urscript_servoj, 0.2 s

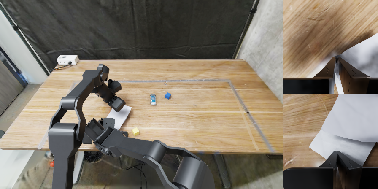R joints 57 137 99 -14 20 51, 367 211 15, 61 31 -73, 10 -94 -31, 0. L joints -3 142 126 -61 13 39, 530 184 45, 22 -23 -95, -69 -73 2, 3. Camera 33 23 635, 69 2 -72, 1 -100 -2
servoj([0.9994, 2.3868, 1.7291, -0.2360, 0.3572, 0.8847]) # right
rq_move(255) # right
servoj([-0.0484, 2.4721, 2.2073, -1.0718, 0.2221, 0.6745]) # left
rq_move(247) # left

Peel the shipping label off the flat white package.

servoj([0.9986, 2.3923, 1.7327, -0.2419, 0.3550, 0.8806]) # right
servoj([-0.0716, 2.4416, 2.1950, -1.0716, 0.1999, 0.5843]) # left
rq_move(255) # left
